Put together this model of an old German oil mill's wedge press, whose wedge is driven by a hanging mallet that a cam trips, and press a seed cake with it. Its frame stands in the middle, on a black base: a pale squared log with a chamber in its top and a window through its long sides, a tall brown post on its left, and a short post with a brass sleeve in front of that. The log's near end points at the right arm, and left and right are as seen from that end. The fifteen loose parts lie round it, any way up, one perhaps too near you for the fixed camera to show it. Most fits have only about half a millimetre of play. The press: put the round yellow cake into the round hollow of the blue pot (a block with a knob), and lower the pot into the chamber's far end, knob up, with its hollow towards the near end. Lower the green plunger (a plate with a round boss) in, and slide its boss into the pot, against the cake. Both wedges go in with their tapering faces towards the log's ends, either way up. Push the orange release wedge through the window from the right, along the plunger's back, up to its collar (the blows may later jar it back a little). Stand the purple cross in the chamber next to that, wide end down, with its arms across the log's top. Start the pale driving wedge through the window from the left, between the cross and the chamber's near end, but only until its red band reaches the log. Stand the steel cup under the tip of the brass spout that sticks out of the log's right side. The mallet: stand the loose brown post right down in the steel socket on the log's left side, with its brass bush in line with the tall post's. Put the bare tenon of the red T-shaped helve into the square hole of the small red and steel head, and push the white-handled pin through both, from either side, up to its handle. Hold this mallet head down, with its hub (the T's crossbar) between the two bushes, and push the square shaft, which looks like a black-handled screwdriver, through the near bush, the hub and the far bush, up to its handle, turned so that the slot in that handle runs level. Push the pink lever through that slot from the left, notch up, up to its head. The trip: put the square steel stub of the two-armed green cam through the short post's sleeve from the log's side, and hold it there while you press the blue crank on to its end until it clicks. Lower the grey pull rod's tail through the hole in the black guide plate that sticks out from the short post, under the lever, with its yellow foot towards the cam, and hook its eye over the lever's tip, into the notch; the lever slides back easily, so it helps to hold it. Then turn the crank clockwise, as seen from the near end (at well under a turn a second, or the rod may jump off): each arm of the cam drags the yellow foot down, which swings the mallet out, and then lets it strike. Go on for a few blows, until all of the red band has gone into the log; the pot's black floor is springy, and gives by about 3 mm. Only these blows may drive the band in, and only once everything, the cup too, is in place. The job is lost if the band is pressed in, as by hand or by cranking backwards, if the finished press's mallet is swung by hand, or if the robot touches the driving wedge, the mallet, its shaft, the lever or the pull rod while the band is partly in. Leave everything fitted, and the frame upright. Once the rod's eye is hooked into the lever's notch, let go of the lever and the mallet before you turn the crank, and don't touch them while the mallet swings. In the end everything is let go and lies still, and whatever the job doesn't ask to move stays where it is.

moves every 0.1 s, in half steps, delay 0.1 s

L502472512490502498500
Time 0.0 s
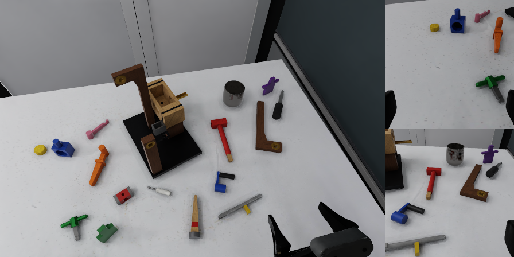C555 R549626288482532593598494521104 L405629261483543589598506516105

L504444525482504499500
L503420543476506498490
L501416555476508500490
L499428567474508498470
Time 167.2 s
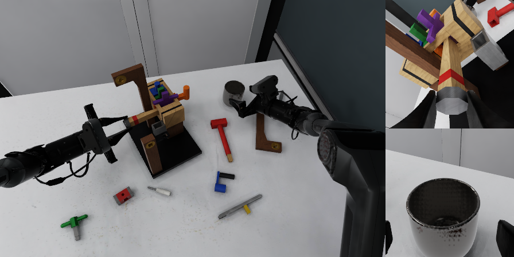C555 R537650391443533575579499561089 L453634351572523566536569437028

L536498516
L533498518
L528498515
L524500512
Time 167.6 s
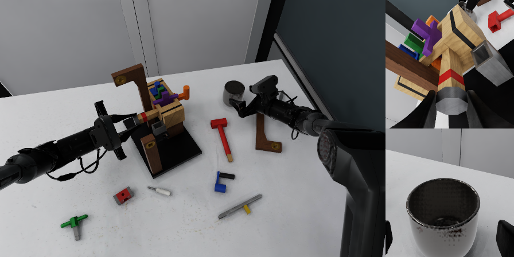C555 R537650391443533575579499561089 L459634353572523565535570437028

L518500511
L517500509
L513498508
L513500506
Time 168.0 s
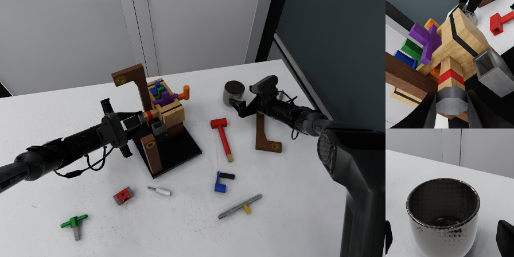C555 R537650391443533575579499561089 L463634355572523566535570437028

L513500508
L511500506
L506500503
hold
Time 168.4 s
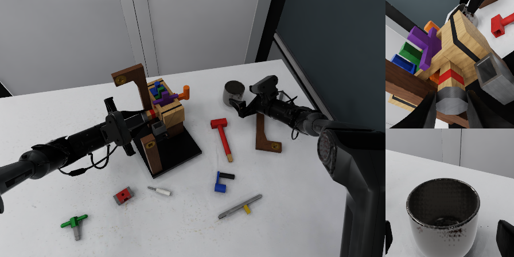C555 R537650391443533575579499561089 L464634356572523566535570437028

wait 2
L504500503
L504500503
L506498503
L506500503
L506500503
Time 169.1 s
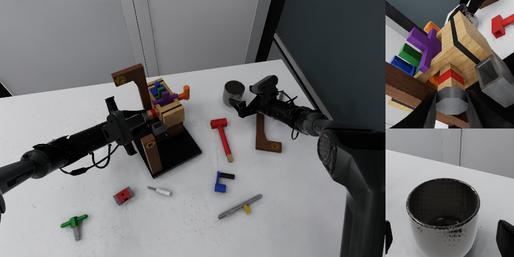C555 R537650391443533575579499561089 L465634357572524566535569437028

L506500503
hold
hold
hold
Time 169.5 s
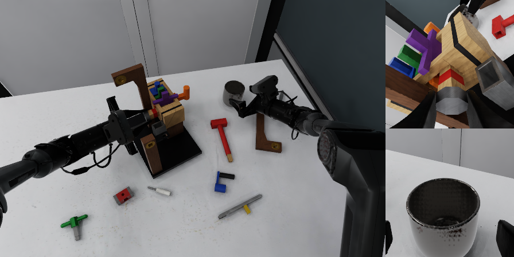C555 R537650391443533575579499561089 L466634357572523566535569437028

hold
L500500500500500500514
L500500500500500500508
L500500500500500500505
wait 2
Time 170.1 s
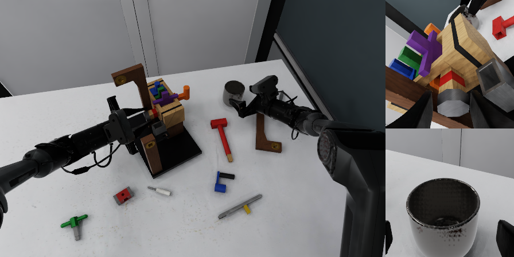C555 R537650391443533575579499561089 L466634357572523566535570437035

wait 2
R492504511
R484508520
R484506520
R480506521
R480506521498500500500
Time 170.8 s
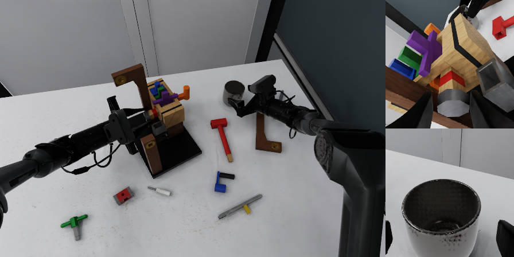C555 R536651393442533575579498562089 L466634357572523566535570437034

R480508521
R483506515
R485508514
R485506514
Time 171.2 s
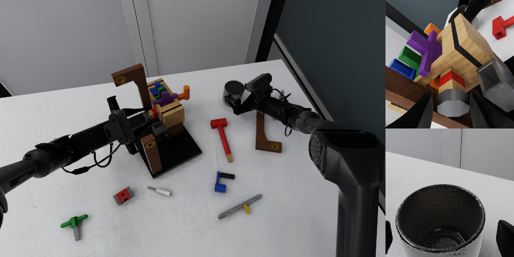C555 R534652396442532575579499561089 L466634357572523566535570437034

R488506510
R486506512
R485506514
R486506512
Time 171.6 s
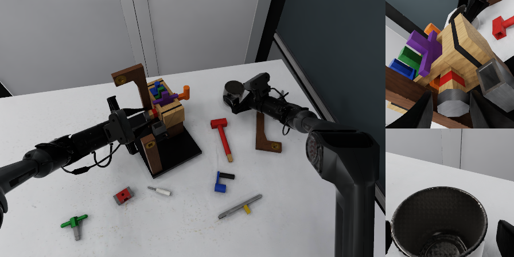C555 R533652397442532575579499561089 L466634357572523566535570437034

R489504506
R491502505
R493502503
R495502503
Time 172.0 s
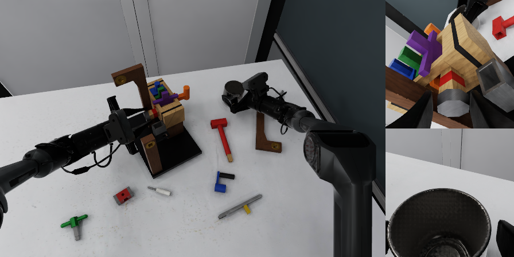C555 R532653398442533575579499561089 L466634357572523566535570437034

R493502503
R495502503
R496502501
hold
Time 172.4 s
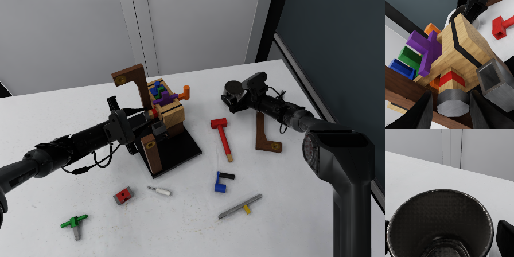C555 R532653399442533575579498561089 L466634357572523566535570437034

hold
hold
R500500500500500500460
R500500500500500500460
R500500500500500500460
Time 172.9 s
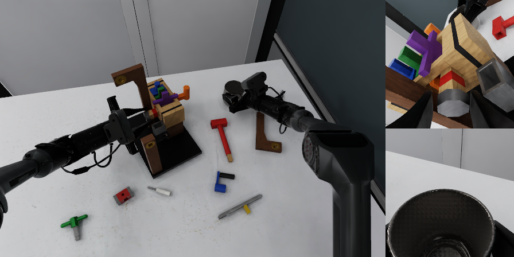C555 R532653399443533575579498561075 L466634357572523566535570437034

R500500500500500500460
R500500500500500500460
R500500500500500500460
R498470500 L491496492
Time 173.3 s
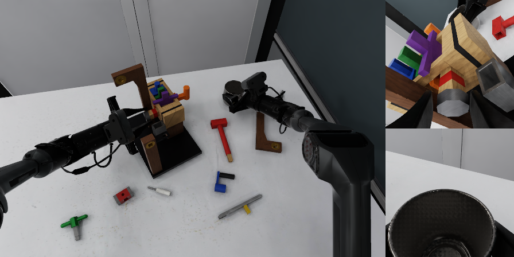C555 R532653399443533575579498561074 L466634357572523566535569437034

R496440499500498500490 L480494486
R492414499500496500490 L473488481
R492420499 L478484486
R466432496506484503490 L469474470
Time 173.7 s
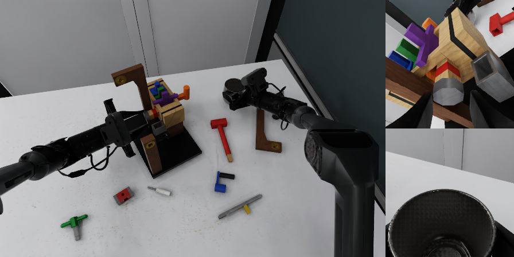C555 R531649398442536573578499562074 L463635355571525566536568436034

R441450490508472503490 L457464452505500497500
R435462487506470503490 L459460455507500497500
R423484477504464503490 L470454450502496486500
R418502470502462502490 L481450444498494477500
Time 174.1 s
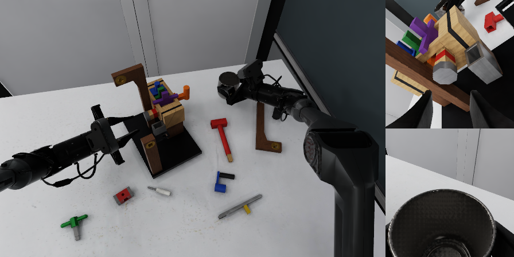C555 R524643397434535567571498571074 L457634349570525566538566435034

R430506472502466502490 L488452449496494475500
R434518471502470502490 L493452456496490473500
R436526473502474502490 L496454461495488471500
R435532475502476502490 L496454461495486471500
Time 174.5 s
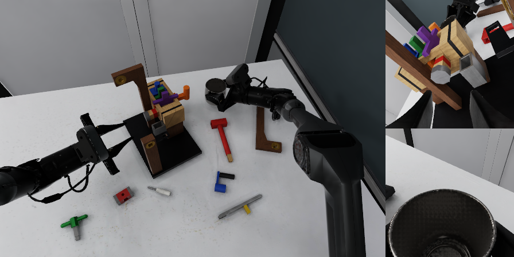C555 R513648393424535554558499582074 L455630340570521569548557434034

R454518482504484503490 L497452457492484464500
R473500489504490503490 L496450451491480460500
R490482496506494503490 L498444441491478458500
R496480499505496505490 L495438434493474458500
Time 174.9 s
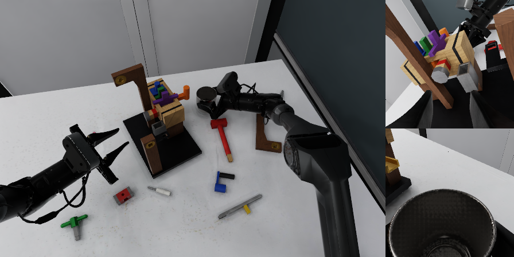C555 R506653390420536548552499586074 L453626332565515575565541436034

R498480498505498505490 L494436430494472463500
R498482498504498503490 L492434428494472464500
R500484500 L494448450498480475500
R500484500 L495452448499484480500
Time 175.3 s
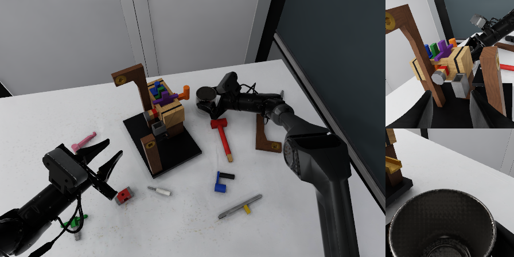C555 R506653389420535548551499586074 L452619321555509583580523445034

R500486500 L494454438497482481500
R502488502 L497462447499486484500
R502494502 L493466446497486483500
L491472446496488485500
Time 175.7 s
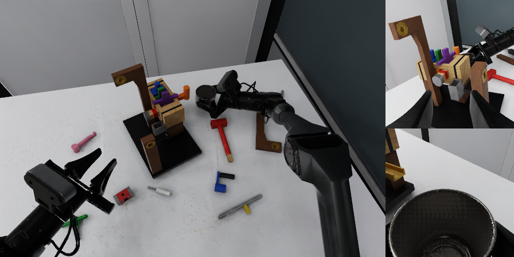C555 R506651389419534548550498587074 L451613312548506588587514452034

L491472444496488485500
L488480449496490487500
L489486460496492487500
L490490466498494489500
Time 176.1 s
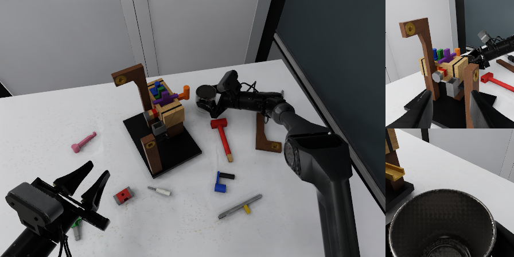C555 R506651389419534548550498586074 L450610303543506590590506457034

L493490472499496492500
L494488477499496494500
L495488481499496494500
L495490481499496494500
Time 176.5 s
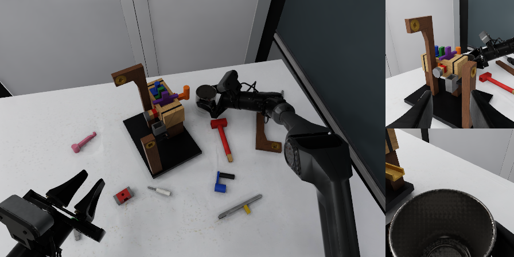C555 R506651389419534548550498586074 L448610298540506591591501460034

L495492481
L495492483501498496500
L498490488
L501490494
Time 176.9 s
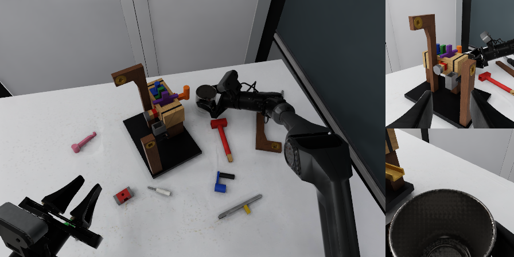C555 R506651389419534548550498586074 L447610296539507592592498461034

L501490496
L500492498
L502490498
L500490498
L502492498
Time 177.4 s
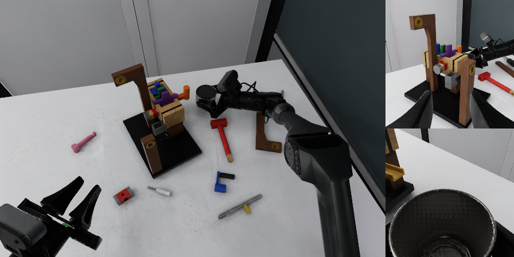C555 R506651389419534548550498586074 L447610295539507592592497462034

L500494498
hold
hold
hold
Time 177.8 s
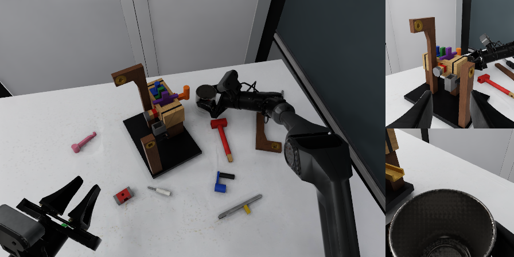C555 R506651390419534548550498586074 L448609295539506592592497461034

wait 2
R486504498
R472506495
R453506492
R440506486
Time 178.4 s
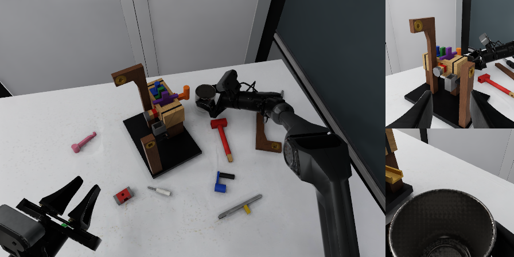C555 R505651390419534549551499586074 L448609295539506592592497461034

R447506487
R455502488
R465500492
R469498493
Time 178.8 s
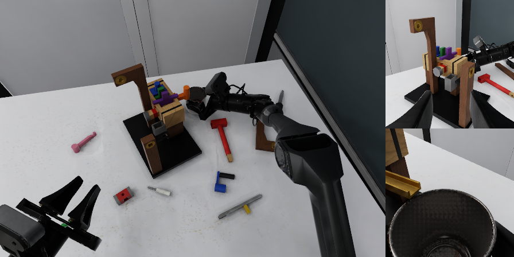C555 R497652388419534548551499586074 L448609295539506592592497461034

R471500491
R473500491
R475502492
R477504492
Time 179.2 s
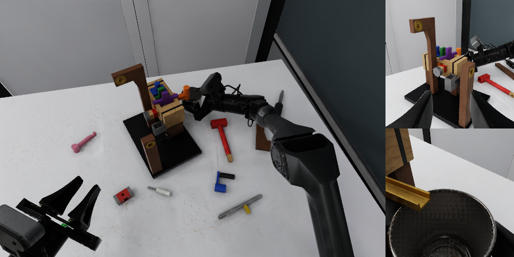C555 R493652388419534548551499586074 L448609295539506592592497461034

R483504493
R487506494
R491510494
R493510495
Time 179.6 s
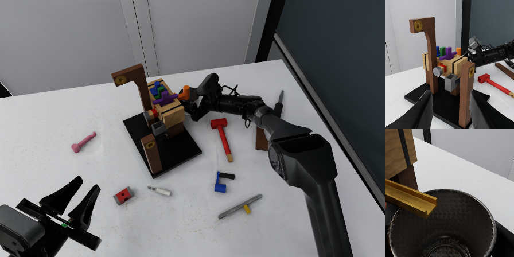C555 R492652388419534548551499586074 L448609295539506592592497461034

R493510495
R493510495
R493510493
R493510493
R493510493
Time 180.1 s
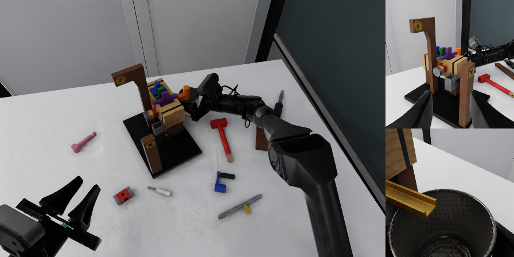C555 R491652388419534549551499586074 L448609295539506592592497461034

R495508495
R496506497
R500504498
hold
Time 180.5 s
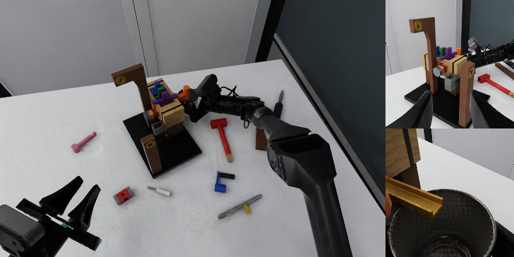C555 R491652387419534548551498586074 L448609295539506592592497461034

hold
hold
hold
hold
R500500502500500502516
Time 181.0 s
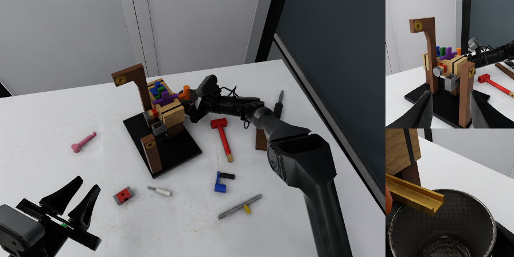C555 R491653387419534548550498586074 L448609295539506592592497461034

R500500502500500502516
R500500500500500500513
hold
hold
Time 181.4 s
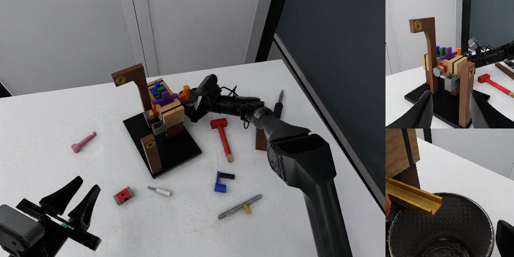C555 R491652387419534548551499586088 L448609295539506592592497461034

hold
R519494493
R539488486
R561478476500498498490
R574468470503498496490
R566470471503498496494
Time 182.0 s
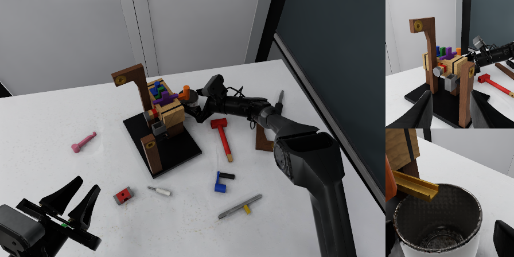C555 R497651385420535548551499586082 L448609295539506592592497461034

R566468469503504496478
R567466467503508496478
R551472472503508496489
R542472491505520493486
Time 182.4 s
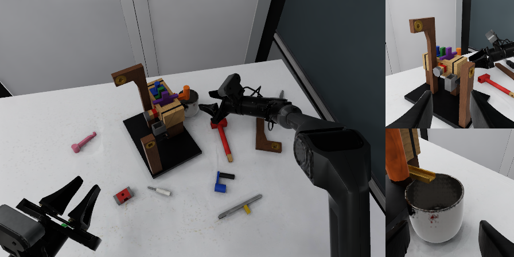C555 R508646380422536551554497584058 L448609295539506592592497461034

R535472506506530489486
R532478516503540484491
R527486521501546482500
R522498516495546479500
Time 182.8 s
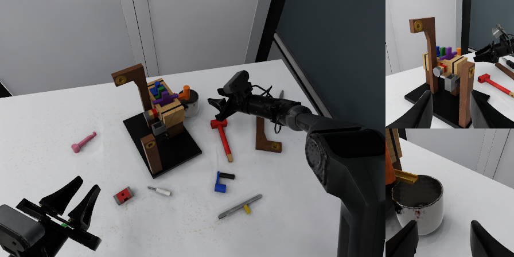C555 R514641382433539564566491575043 L448609295539506592592497461034

R519506509492546478500
R524510504489544480500
R529512499487546480500
R532516489483544481500
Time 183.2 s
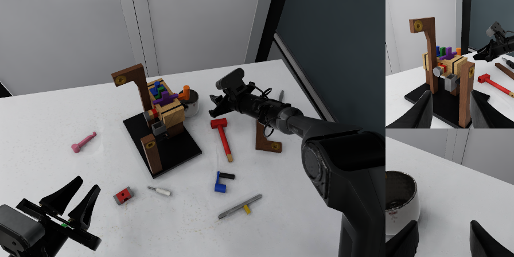C555 R518642384456548576581485556043 L448609295539506592592497461034

R536522482479542480500
R537526472474540483500
R539530464470538485500
R545526461468538486500
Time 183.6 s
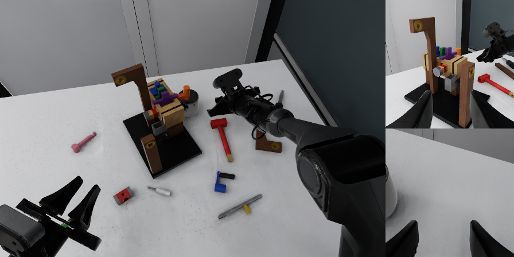C555 R524645382480559578591481538043 L448609295539506592592497461034

R553522460470540487500
R557516463469540489500
R559510465471538491500
R555510465466534494500
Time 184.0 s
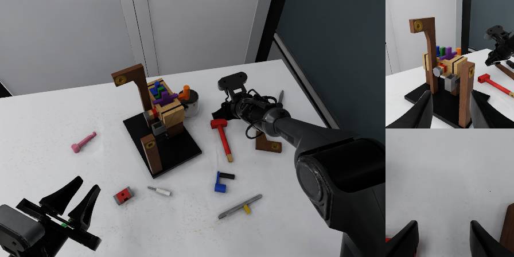C555 R533649376501573568596479521043 L448609295539506592592497461034

R551512462464534500500
R557508465465534504500
R564506468464536506500
R566504471464534510500
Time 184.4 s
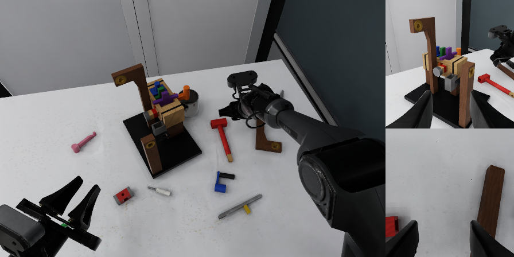C555 R541649371512584553598482505043 L448609295539506592592497461034

R564504472463532512500
R542506479472522509500
R535506475471518513500
R529506472471516515500
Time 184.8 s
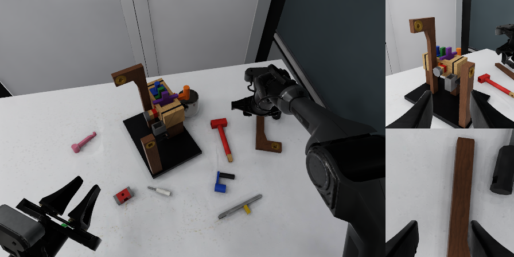C555 R549649367514592536599489491043 L448609295539506592592497461034

R524506476476514512500
R517514481482510509500
R510522488487506506500
R508526491489504506500
